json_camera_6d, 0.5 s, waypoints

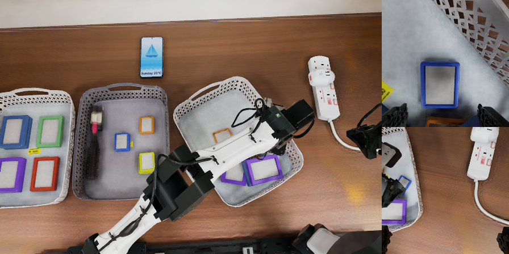R 394 6 685, -25 -19 95, 95 -23 20, 88. L 204 41 898, 10 14 99, 96 24 -13, 56. Camera 905, -1 -36 -93
{"right": {"position": [0.394, 0.006, 0.685], "rotation": [-0.177, -0.956, -0.232, 0.953, -0.226, 0.202], "gripper": 0.088}, "left": {"position": [0.204, 0.041, 0.898], "rotation": [0.254, -0.961, 0.110, 0.962, 0.240, -0.127], "gripper": 0.056}}

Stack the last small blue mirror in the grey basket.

{"right": {"position": [0.394, 0.006, 0.685], "rotation": [-0.179, -0.956, -0.233, 0.953, -0.227, 0.200], "gripper": 0.088}, "left": {"position": [0.203, 0.051, 0.931], "rotation": [0.252, -0.959, 0.127, 0.966, 0.240, -0.100], "gripper": 0.055}}
